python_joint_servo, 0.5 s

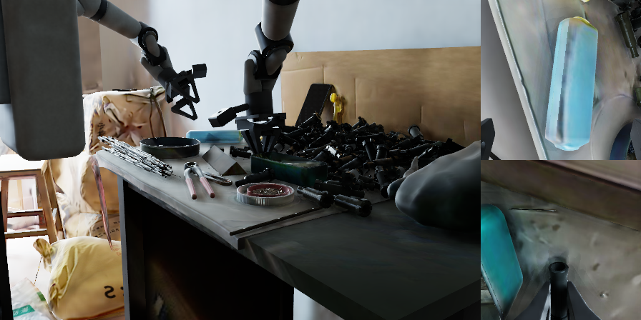R joints -59 13 -83 -71 -40 -26 -68, 409 -5 17, -1 -16 -99, 8 98 -16, 10. L joints -37 58 -36 -60 53 37 -64, 471 383 88, 30 -68 -67, -34 -73 59, 89. Camera -178 -750 210, 57 80 -20, 82 -58 0
right.servo_j([-1.025, 0.220, -1.443, -1.244, -0.691, -0.448, -1.186])
right.gripper.move(0.010)
left.servo_j([-0.646, 1.015, -0.634, -1.046, 0.923, 0.653, -1.120])
left.gripper.move(0.089)

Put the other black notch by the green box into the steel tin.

right.servo_j([-1.121, 0.260, -1.433, -1.362, -0.578, -0.423, -1.264])
right.gripper.move(0.000)
